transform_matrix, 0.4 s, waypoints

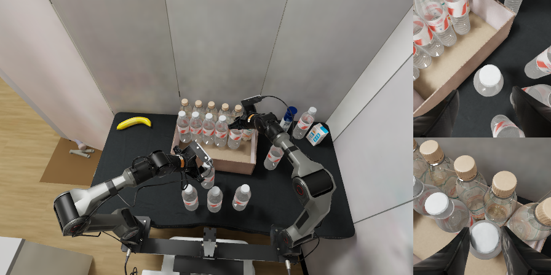R 443 -104 233, 57 31 -76, 44 -90 -3, 32. L 215 57 255, 40 -46 -79, -76 -65 -1, 61. Camera -163 2 1057, 53 4 -85, 6 -100 0
right matrix: 0.693 0.437 0.573 0.443 0.313 -0.899 0.307 -0.104 0.649 -0.034 -0.760 0.233; gripper: 0.032
left matrix: 0.506 -0.762 0.403 0.215 -0.606 -0.647 -0.462 0.057 0.613 -0.010 -0.790 0.255; gripper: 0.061

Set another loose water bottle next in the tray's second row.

right matrix: 0.638 0.436 0.635 0.456 0.278 -0.899 0.338 -0.086 0.718 -0.039 -0.695 0.247; gripper: 0.000
left matrix: 0.498 -0.770 0.398 0.212 -0.610 -0.637 -0.470 0.055 0.616 -0.009 -0.787 0.256; gripper: 0.062
